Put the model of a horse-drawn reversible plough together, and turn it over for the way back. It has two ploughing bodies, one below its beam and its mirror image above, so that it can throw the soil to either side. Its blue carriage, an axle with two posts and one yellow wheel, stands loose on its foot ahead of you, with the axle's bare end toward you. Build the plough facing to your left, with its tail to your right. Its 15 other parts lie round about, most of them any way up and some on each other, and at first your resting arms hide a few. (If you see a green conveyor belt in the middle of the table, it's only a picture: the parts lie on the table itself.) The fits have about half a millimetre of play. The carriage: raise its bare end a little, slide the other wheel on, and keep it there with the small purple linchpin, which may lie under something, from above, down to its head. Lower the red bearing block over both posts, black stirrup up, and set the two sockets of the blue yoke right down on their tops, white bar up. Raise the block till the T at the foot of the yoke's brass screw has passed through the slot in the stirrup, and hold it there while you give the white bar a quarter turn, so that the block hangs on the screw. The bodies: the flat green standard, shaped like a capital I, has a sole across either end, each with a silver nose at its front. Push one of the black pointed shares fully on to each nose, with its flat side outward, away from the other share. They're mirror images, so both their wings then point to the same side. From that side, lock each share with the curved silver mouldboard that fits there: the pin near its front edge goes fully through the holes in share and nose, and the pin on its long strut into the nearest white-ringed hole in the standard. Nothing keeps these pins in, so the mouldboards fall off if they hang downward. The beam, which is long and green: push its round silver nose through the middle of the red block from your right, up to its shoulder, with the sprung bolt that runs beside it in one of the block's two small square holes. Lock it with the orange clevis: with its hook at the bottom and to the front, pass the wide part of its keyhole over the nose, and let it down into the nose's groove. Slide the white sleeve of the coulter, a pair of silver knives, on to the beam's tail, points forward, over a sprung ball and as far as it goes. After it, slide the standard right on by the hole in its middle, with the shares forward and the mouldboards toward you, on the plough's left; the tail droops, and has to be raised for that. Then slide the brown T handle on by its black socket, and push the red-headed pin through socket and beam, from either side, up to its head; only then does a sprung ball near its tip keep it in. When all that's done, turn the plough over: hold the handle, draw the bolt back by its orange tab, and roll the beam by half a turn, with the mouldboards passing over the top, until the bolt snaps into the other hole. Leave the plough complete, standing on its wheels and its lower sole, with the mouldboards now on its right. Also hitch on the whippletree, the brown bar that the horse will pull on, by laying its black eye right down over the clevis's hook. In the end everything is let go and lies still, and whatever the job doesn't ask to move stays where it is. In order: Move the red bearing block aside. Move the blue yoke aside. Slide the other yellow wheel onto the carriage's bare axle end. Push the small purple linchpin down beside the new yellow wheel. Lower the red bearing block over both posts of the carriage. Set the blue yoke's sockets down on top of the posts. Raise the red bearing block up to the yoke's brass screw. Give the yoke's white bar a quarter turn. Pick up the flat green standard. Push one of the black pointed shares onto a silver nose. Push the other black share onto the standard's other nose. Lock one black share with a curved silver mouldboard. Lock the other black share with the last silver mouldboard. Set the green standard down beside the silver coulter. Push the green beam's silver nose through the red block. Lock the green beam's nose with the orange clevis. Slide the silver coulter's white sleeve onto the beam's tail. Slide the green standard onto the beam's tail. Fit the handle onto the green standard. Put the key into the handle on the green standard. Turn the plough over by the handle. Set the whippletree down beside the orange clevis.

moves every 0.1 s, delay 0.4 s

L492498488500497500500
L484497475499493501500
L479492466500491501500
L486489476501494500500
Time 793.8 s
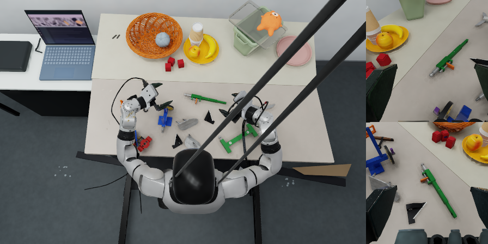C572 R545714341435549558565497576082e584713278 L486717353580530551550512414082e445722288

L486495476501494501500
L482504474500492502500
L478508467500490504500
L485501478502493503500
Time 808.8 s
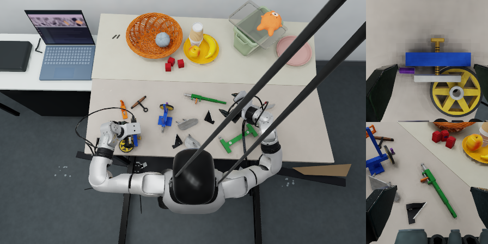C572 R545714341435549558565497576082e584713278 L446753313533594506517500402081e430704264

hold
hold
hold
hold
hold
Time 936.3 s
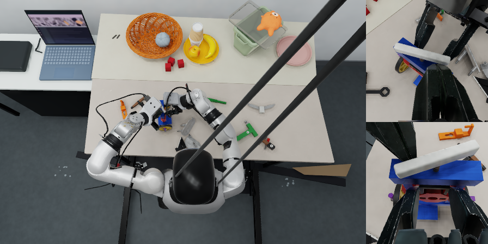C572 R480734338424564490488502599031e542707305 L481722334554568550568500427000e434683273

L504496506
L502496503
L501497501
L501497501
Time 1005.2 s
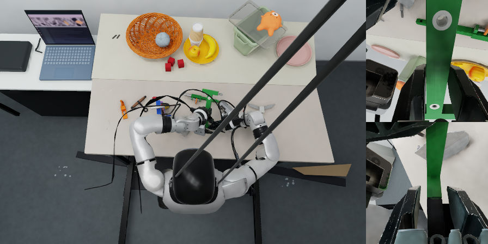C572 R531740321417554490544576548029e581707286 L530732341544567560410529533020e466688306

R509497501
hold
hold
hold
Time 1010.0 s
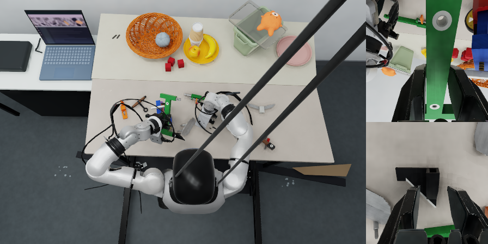C572 R530757341501600503411500546030e553697306 L487719329543566561410529533020e434683271

R501503498499500500484
R502503498499500500487
R501503498499500500487
R501502498499500500487
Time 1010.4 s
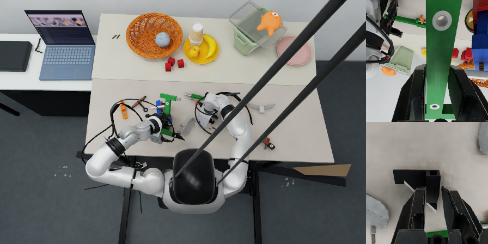C572 R530759341501600503411500546015e552698306 L487719329543566561410529533020e434683271

R501502498
R501502498
R501502498
R501502499
R501502499
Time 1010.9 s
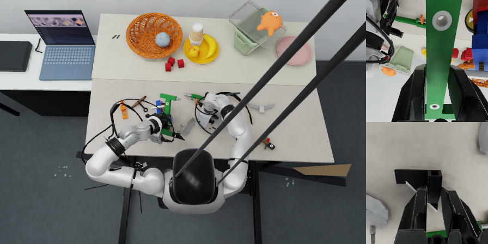C572 R530759341501600503411500545014e552698306 L487719329543566561410529533020e434683271

R501502499
R500500500
hold
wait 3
R501487497500503500490
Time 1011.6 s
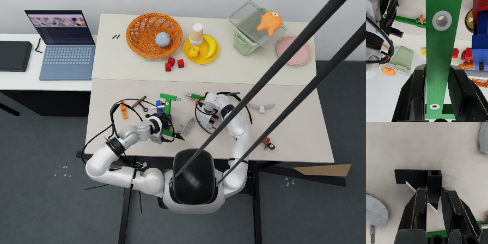C572 R530759341501600503411500545014e552698306 L487719329543566561410529533020e434683271

R503474495500506500490
R507475488501519501490
R507483484502530502490
R511493478501538501490
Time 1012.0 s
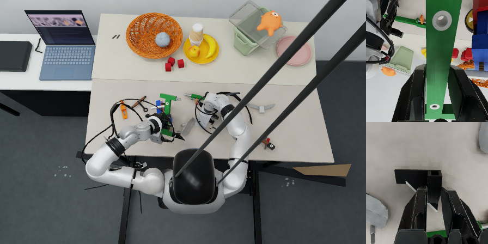C572 R530759341501600502411500545014e552698306 L487719329543566561410529533020e434683271

R510496477501539501490
R512497478501540501490
R513497478502540501490
R513497479502540500490
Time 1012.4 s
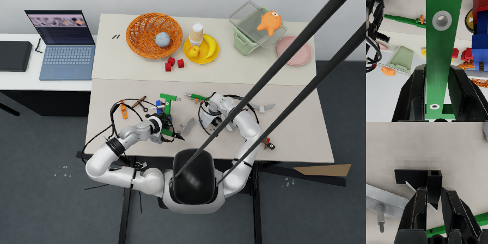C572 R535754336502600501426501567014e562692303 L487719329543566561410529533020e434683271

R513496479502540500490
R514497478501540500490
R515497478501540501490e516509486
R514496478502539501490e516513486
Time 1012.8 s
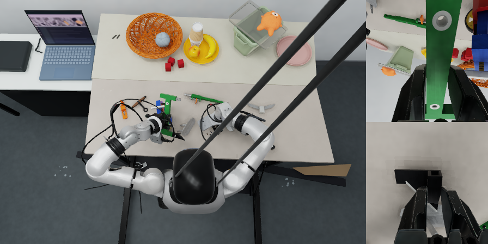C572 R541754328502600500466501594014e570689298 L487719329543566561410529533020e434683271

R514494481503539500490
R510499488503530500490
R507507492503522500490
R502505500504511500490
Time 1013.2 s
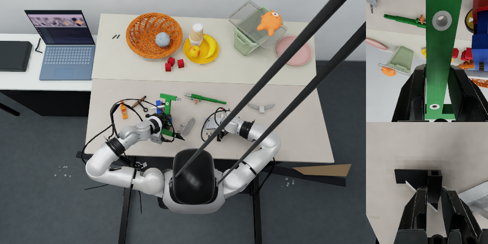C572 R547755320502600498510502599014e575690294 L487719329543566561410529533020e434683271

R499499504504504500490
R499495507504500500490e499494501
R499496505e500494500
R499497504
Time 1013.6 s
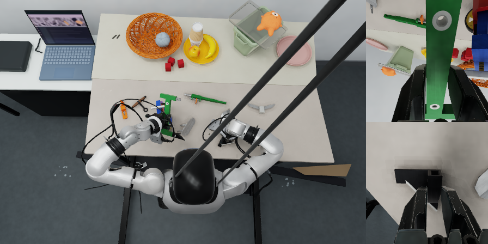C572 R552758312501600496549503587014e580696290 L487719329543566561410529533020e434683271

R500498503
R500498503
R500498503
R500498502
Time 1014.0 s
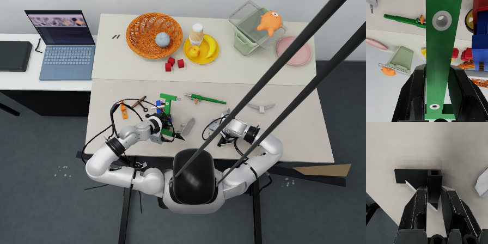C572 R551758312501600498550501586014e580697290 L487719329543566561410529533020e434683271

R500498502
hold
hold
hold
hold
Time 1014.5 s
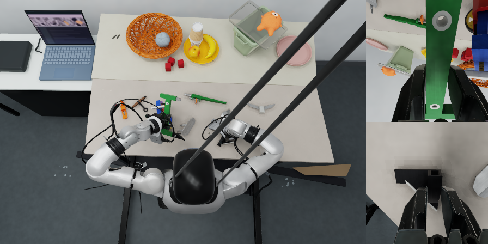C572 R552757313501600499551500586014e580696290 L487719329543566561410529533020e434683271

R500503499
R500505499
R500507499501500501490
R500508499
R500506499
R501503501e500496500
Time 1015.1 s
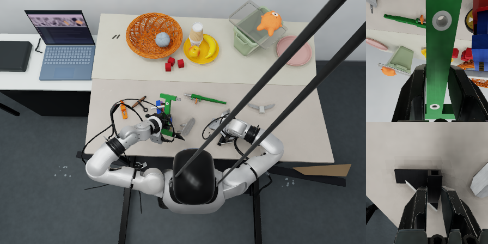C572 R551757313501600500551499586014e580696290 L487719329543566561410529533020e434683271

R501502500e500496500
R501502498
R500502497
R500502498
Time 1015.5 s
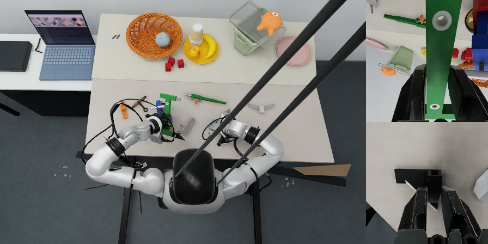C572 R551759313500600501551499586014e580697289 L487719329543566561410529533020e434683271

R501502498
R501501498
R500501498
R500500500
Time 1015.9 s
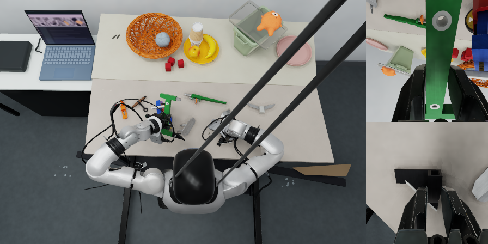C572 R551759313500600502550498586014e580696289 L487719329543566561410529533020e434683271

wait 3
R500500500500499500517
R500500500500499500517
R499500500501500500514
R499499502
R499499502
R499498501
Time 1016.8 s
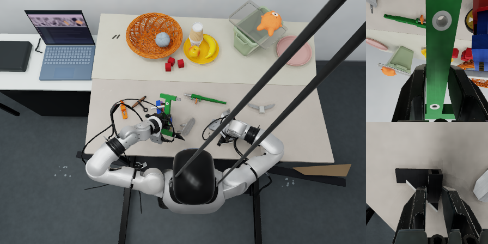C572 R551759313500600500550500586021e580696289 L487719329543566561410529533020e434683271

hold
R499497501
R500495501
R500488500
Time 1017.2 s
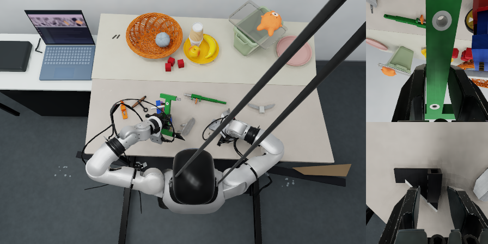C572 R552759313501600501551498586029e580696289 L487719329543566561410529533020e434683271

R501480500
R500476499
R501476498
R500485497e499485498
R501493498e499489498
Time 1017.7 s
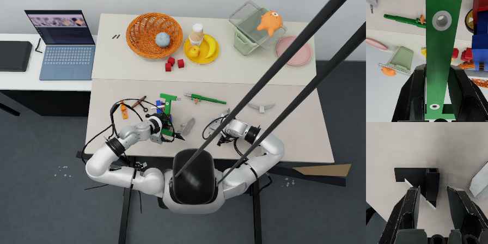C572 R552757314500600502551498586029e580695289 L487719329543566561410529533020e434683271

R501501496
R501503497
hold
hold
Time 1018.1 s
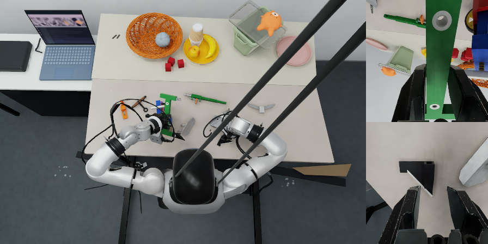C572 R551749314500600503551497586029e580690288 L487719329543566561410529533020e434683271

hold
hold
hold
hold
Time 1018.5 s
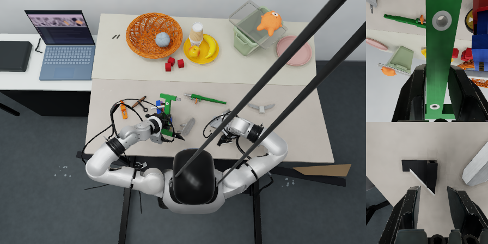C572 R552749313500600502551498586029e580689288 L487719329543566561410529533020e434683271

R500502500507499513540
R500504500515499525540
R500504502522498534539
R491500505525495537520
R490498506526494537508
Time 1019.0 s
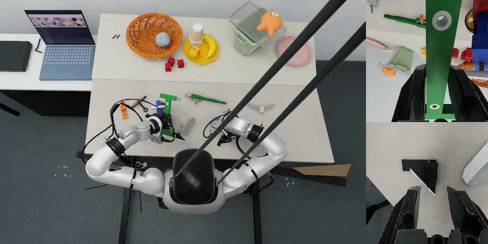C572 R551750313498600502551499586036e581689286 L487719329543566561410529533020e434683271

R491498505526495538500
R497498504526497537500
R500498502525498537500
R502496501517499523500
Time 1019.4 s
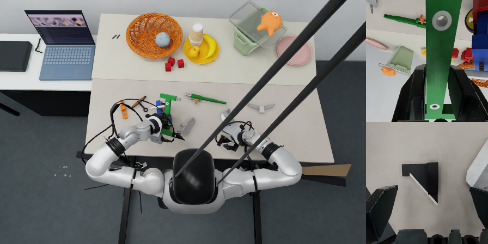C572 R553753312462590522553502584080e588687269 L487719329543566561410529533020e434683271

R505496501509500510500
R506496500503501501500
R504501497
R503502497
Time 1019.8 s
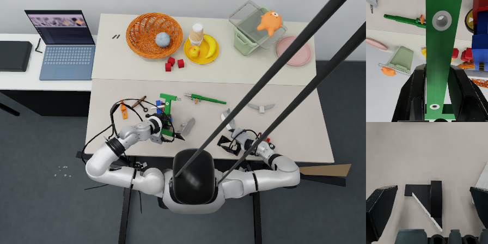C572 R550754313430560539550503587081e589693267 L487719329543566561410529533020e434683271

R503503496
R503502497
R502501498
hold
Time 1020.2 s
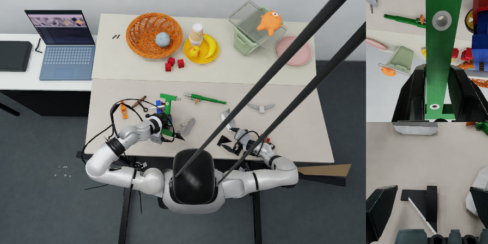C572 R550752314425549543549499587081e590696268 L487719329543566561410529533020e434683271

hold
hold
R499503501500500500460
R498505502500500500460
